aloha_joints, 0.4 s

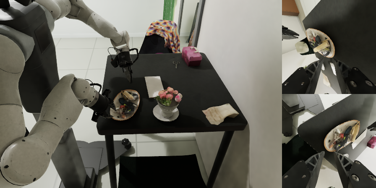R joints -59 -38 15 -138 -65 23 67, 288 -42 73, 46 29 -84, 41 77 49, 30. L joints 42 -11 -11 -98 75 -39 20, 367 217 71, 21 -69 -69, 19 72 -67, 28. Camera 372 -695 721, 4 77 -63, 100 -5 1
[0.733, -0.185, -0.197, -1.710, 1.317, -0.687, 0.343, 0.34, -1.031, -0.661, 0.267, -2.401, -1.133, 0.404, 1.171, 0.36]

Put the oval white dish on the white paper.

[0.746, -0.167, -0.187, -1.724, 1.345, -0.661, 0.367, 0.35, -1.039, -0.707, 0.235, -2.405, -1.193, 0.449, 1.228, 0.38]
